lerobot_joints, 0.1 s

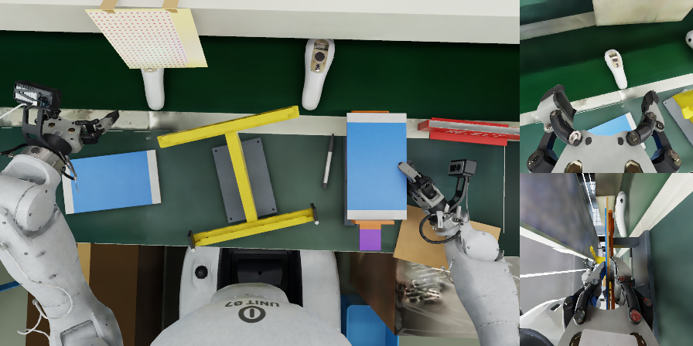R joints 71 39 -97 -77 55 -40 48, 339 -337 93, 77 64 0, -1 1 -100, 6. L joints 88 -76 -113 -118 58 -25 -64, 459 350 214, 80 -21 -56, -25 -97 1, 120. Camera 298 -12 962, 3 1 -100, 0 -100 -1
{"right_j1.pos": 70.8, "right_j2.pos": 39.0, "right_j3.pos": -96.8, "right_j4.pos": -77.4, "right_j5.pos": 55.0, "right_j6.pos": -40.4, "right_j7.pos": 47.6, "right_grip.pos": 5, "left_j1.pos": 87.7, "left_j2.pos": -75.8, "left_j3.pos": -112.7, "left_j4.pos": -117.6, "left_j5.pos": 57.5, "left_j6.pos": -24.9, "left_j7.pos": -63.5, "left_grip.pos": 100}

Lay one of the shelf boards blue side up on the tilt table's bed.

{"right_j1.pos": 71.1, "right_j2.pos": 39.5, "right_j3.pos": -96.5, "right_j4.pos": -76.9, "right_j5.pos": 54.2, "right_j6.pos": -40.3, "right_j7.pos": 47.7, "right_grip.pos": 21, "left_j1.pos": 87.7, "left_j2.pos": -75.8, "left_j3.pos": -112.7, "left_j4.pos": -117.6, "left_j5.pos": 57.5, "left_j6.pos": -24.9, "left_j7.pos": -63.5, "left_grip.pos": 100}
